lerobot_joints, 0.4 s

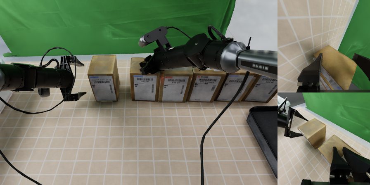R joints 23 111 -82 51 20 -59, 470 -15 154, 58 56 -60, 69 -73 -1, 22. L joints 0 106 -59 -83 18 -11, 463 220 91, 66 -32 -68, 72 4 69, 94. Camera 14 1 519, 67 2 -75, 0 -100 -2
{"right_j1.pos": 22.6, "right_j2.pos": 111.4, "right_j3.pos": -81.8, "right_j4.pos": 50.6, "right_j5.pos": 19.8, "right_j6.pos": -58.9, "right_grip.pos": 22, "left_j1.pos": -0.2, "left_j2.pos": 106.1, "left_j3.pos": -59.1, "left_j4.pos": -83.2, "left_j5.pos": 18.5, "left_j6.pos": -11.2, "left_grip.pos": 94}

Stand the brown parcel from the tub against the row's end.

{"right_j1.pos": 22.6, "right_j2.pos": 111.4, "right_j3.pos": -81.8, "right_j4.pos": 50.6, "right_j5.pos": 19.8, "right_j6.pos": -58.9, "right_grip.pos": 22, "left_j1.pos": 0.6, "left_j2.pos": 110.7, "left_j3.pos": -62.8, "left_j4.pos": -84.6, "left_j5.pos": 24.1, "left_j6.pos": -12.0, "left_grip.pos": 93}
